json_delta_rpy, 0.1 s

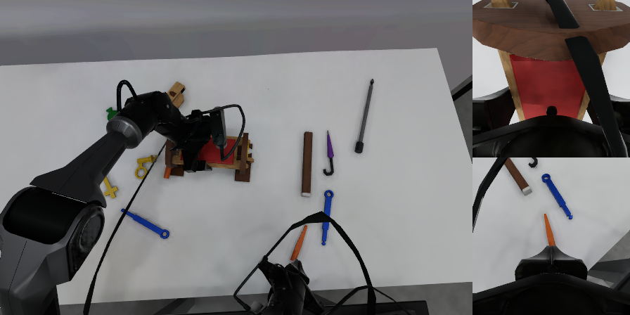R 158 -104 83, 47 -32 -82, -64 -77 -7, 0. L 427 80 69, -4 -37 -93, 99 -10 0, 80. Camera 177 18 774, 31 -1 -95, -3 -100 0

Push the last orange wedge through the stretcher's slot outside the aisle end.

{"right": {"position": {"x": 2.8, "y": -1.8, "z": 0.1}, "rotation": {"roll": 2.5, "pitch": 0.3, "yaw": -6.4}, "grip": 0.13}, "left": {"grip": 0.69}}
